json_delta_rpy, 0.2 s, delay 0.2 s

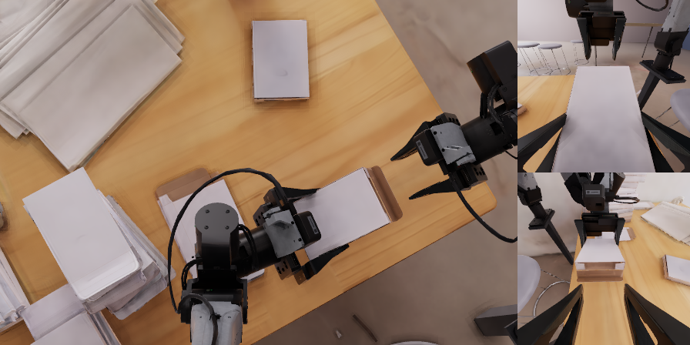R 296 -181 124, 11 86 -50, 99 -13 -1, 56. L 306 -53 79, -12 -97 -23, -99 12 2, 87. Camera 206 120 1264, 17 -11 -98, -52 -86 0

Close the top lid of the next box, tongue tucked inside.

{"right": {"position": {"x": -2.6, "y": 10.1, "z": -15.4}, "rotation": {"roll": 3.1, "pitch": 0.8, "yaw": 0.5}, "grip": 0.48}, "left": {"grip": 0.84}}
